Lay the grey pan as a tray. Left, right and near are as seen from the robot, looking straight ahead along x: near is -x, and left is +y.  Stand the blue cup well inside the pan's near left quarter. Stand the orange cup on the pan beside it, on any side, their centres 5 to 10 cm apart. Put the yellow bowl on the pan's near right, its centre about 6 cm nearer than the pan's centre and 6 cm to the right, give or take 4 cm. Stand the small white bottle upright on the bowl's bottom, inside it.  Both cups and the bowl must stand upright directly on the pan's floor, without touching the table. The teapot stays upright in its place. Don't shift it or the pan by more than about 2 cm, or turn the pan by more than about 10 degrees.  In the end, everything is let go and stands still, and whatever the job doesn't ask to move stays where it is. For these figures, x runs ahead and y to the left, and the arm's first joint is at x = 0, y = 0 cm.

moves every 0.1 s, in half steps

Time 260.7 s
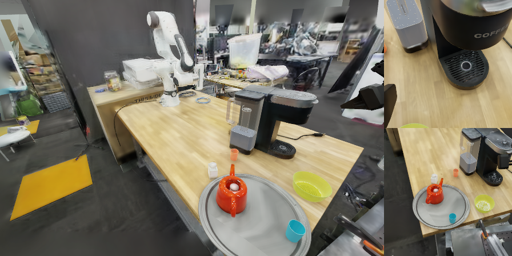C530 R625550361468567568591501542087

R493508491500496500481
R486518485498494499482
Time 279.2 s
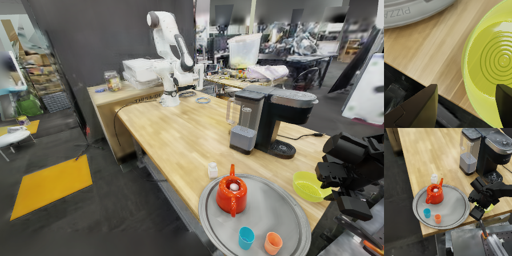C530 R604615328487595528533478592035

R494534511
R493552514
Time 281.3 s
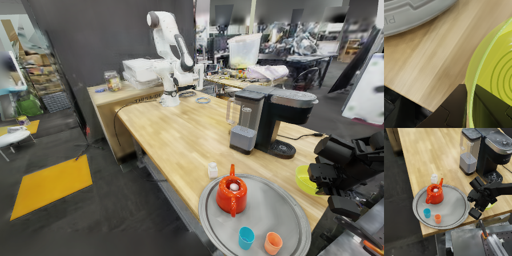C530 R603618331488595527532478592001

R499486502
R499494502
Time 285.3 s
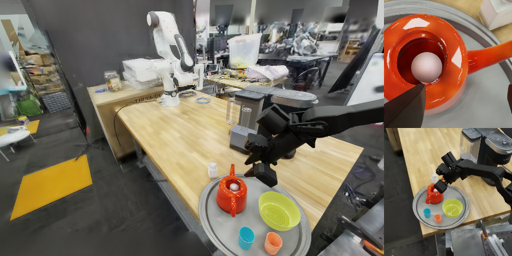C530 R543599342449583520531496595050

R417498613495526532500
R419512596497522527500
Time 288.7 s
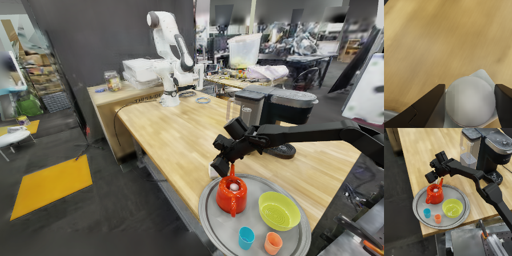C530 R518613366437573528546506588026

R502420501502500505500
R509392486504500506500
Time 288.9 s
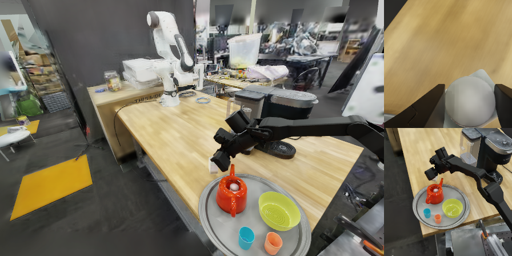C530 R518605366436571529546506588026

R518378474503500503490
R534394446500496500490
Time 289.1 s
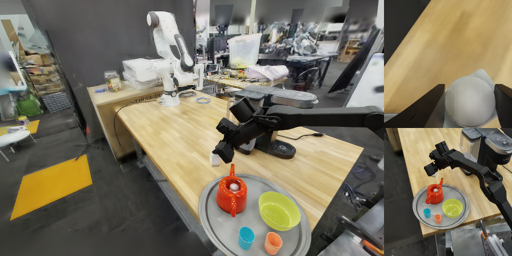C530 R519596364435570529546506589026

R546416423498494495504
R564460404498492495500
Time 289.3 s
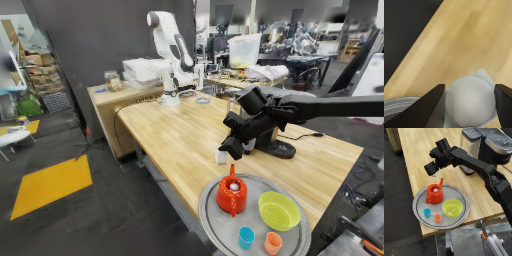C530 R525586354436572527544506590026

R572484394501492498500
R583506398501492498500
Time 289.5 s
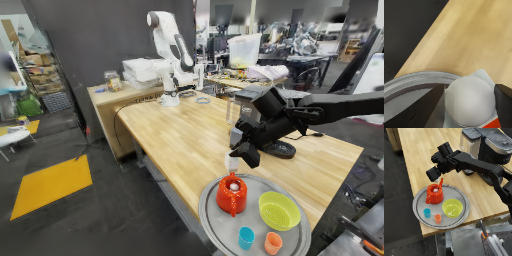C530 R531584346436572525541505591026

R591514405501494498490
R601526419
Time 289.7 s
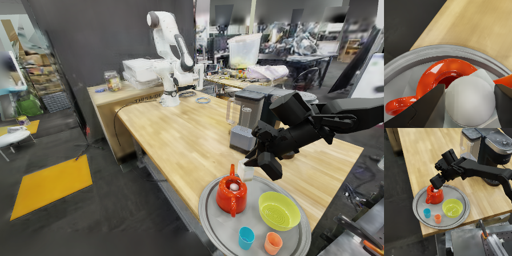C530 R540585336436573523539505592026

R606536429502498501504
R602560441
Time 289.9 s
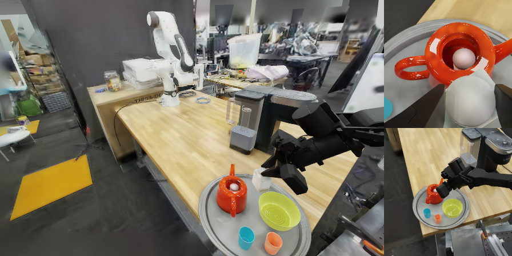C530 R553590327436573524539504592026

R595576449
R563594465
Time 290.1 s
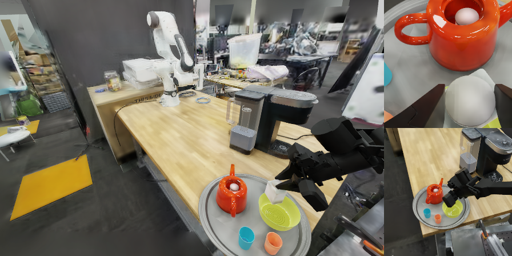C530 R562598323436573524539504592026

R537602479500500500490
R515582493
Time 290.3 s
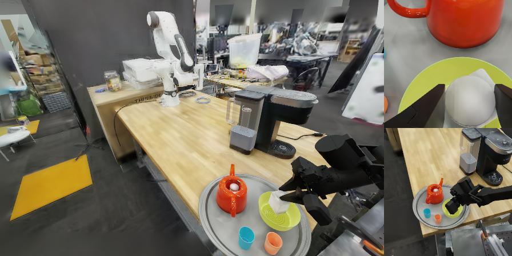C530 R565606321435572524539504592026

R505560498500500500504
R498532499
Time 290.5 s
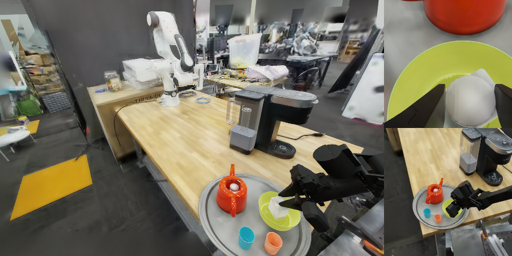C530 R566613321436573524539504592026

R497520501
R497508501
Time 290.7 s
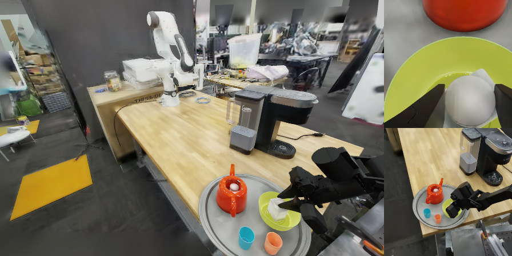C530 R565614321435572524539504592026

R500502500500500500490
hold
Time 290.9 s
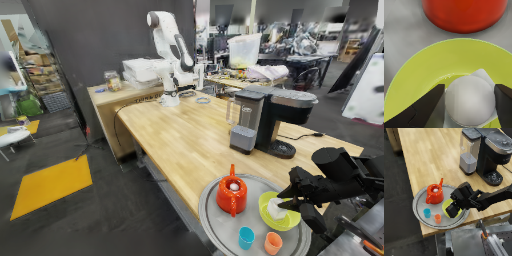C530 R565614321435572524539504592026

R502502501500500500504
R500498500500500500523
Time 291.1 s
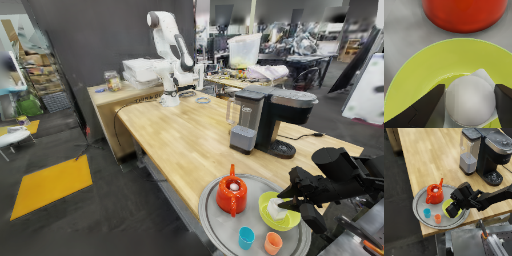C530 R565614321435572524539504592026

R500494500500500500523
R500494500500500500514
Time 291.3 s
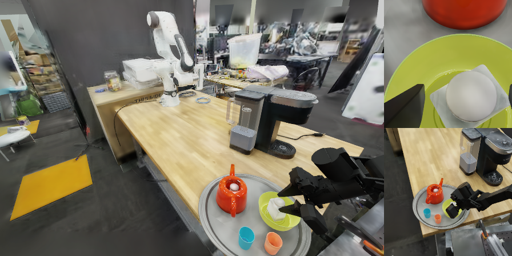C530 R566614321436573524539504592050

R499494502
R498496499
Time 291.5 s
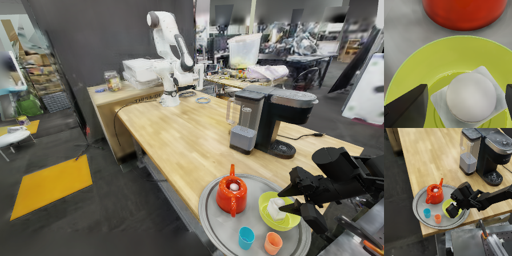C530 R566614321436573524539504592047

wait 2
R499496502
hold
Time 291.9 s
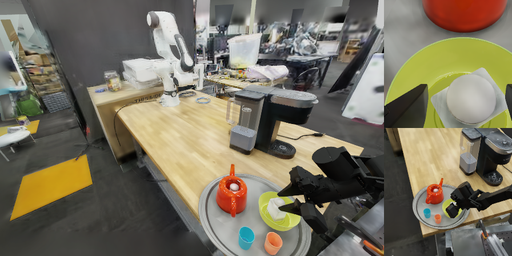C530 R565614321435572524539504592047

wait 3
R504484499
R509470499
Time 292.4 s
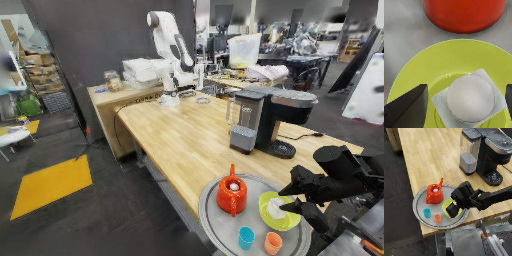C530 R566612321435572524539504592047

R532440492503502499538
R555418488503504499538
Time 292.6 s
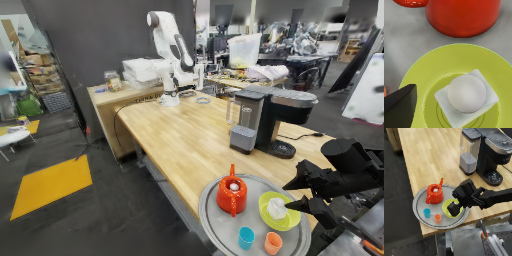C530 R569605320435572525539503592072

R579420486503506497525
R595434485503508497500
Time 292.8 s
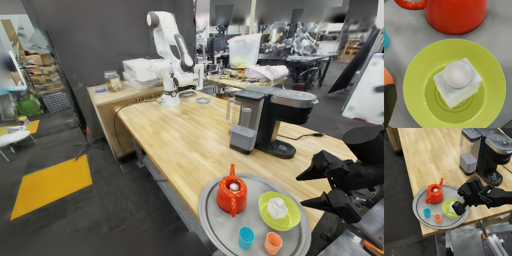C530 R578597318437572527542502591087

R574460488503506499500
R549476494
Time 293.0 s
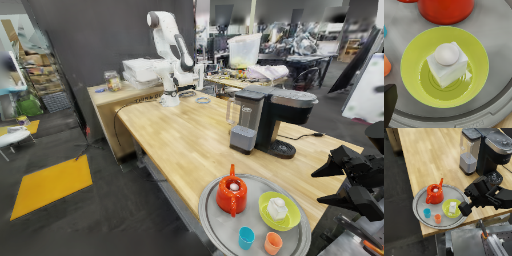C530 R584593318438572529544501590086

R522490497
R507496498
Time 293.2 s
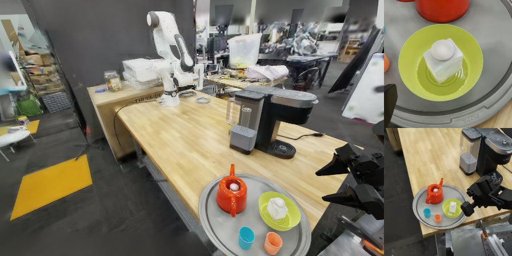C530 R586592318438572530544501590086

hold
hold
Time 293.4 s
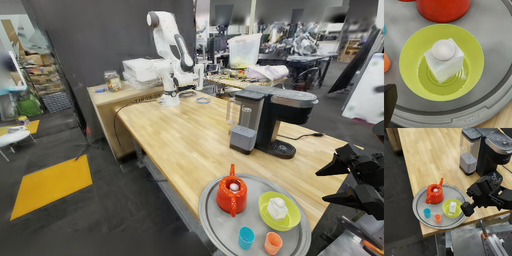C530 R586592317438572530544501590086

hold
hold
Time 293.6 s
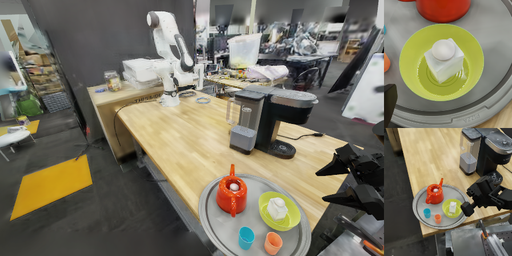C530 R586592317438572530544501590086

hold
hold
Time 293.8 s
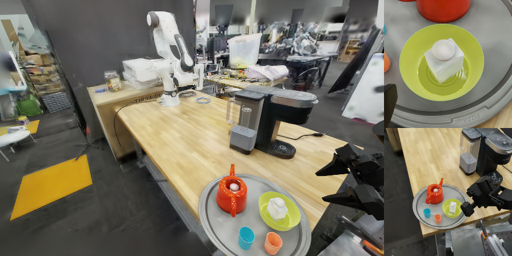C530 R586592317438572530544501590086

hold
hold
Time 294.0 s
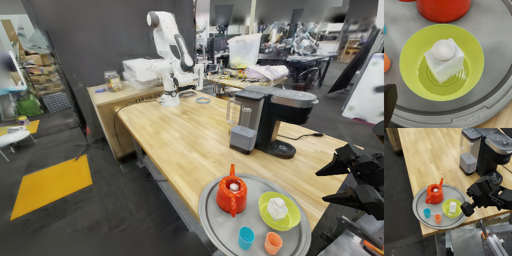C530 R586592317438572530544501590086

hold
hold
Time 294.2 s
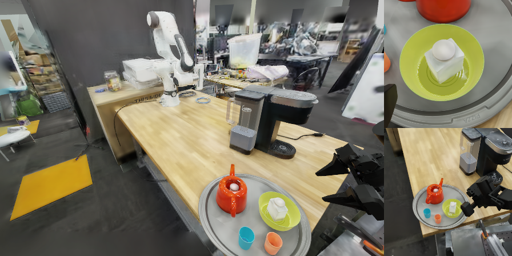C530 R586592317438572530544501590086

hold
hold
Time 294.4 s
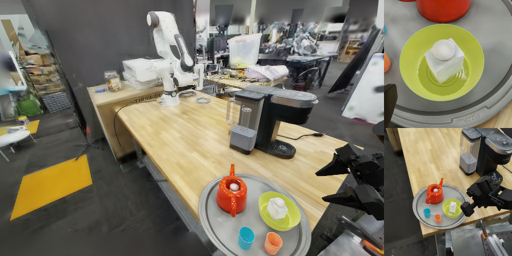C530 R586592317438572530544501590086

done
